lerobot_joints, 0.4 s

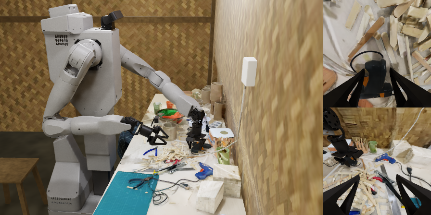R joints 30 -4 -3 125 -3 -27 -1, 449 -260 150, 93 -3 -37, -2 -100 4, 89. L joints 56 9 -82 -58 -17 26 71, 614 -97 22, -4 -7 -100, -93 38 1, 60. Camera 582 -1752 883, -10 93 -34, 99 10 0
{"right_j1.pos": 30.3, "right_j2.pos": -3.9, "right_j3.pos": -3.5, "right_j4.pos": 125.0, "right_j5.pos": -3.3, "right_j6.pos": -26.9, "right_j7.pos": -0.5, "right_grip.pos": 99, "left_j1.pos": 56.2, "left_j2.pos": 9.1, "left_j3.pos": -81.9, "left_j4.pos": -57.7, "left_j5.pos": -17.2, "left_j6.pos": 25.6, "left_j7.pos": 70.7, "left_grip.pos": 67}

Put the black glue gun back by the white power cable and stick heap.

{"right_j1.pos": 30.3, "right_j2.pos": -3.9, "right_j3.pos": -3.5, "right_j4.pos": 125.0, "right_j5.pos": -3.3, "right_j6.pos": -26.9, "right_j7.pos": -0.5, "right_grip.pos": 99, "left_j1.pos": 60.2, "left_j2.pos": 12.7, "left_j3.pos": -80.8, "left_j4.pos": -66.1, "left_j5.pos": -17.1, "left_j6.pos": 30.1, "left_j7.pos": 76.5, "left_grip.pos": 69}
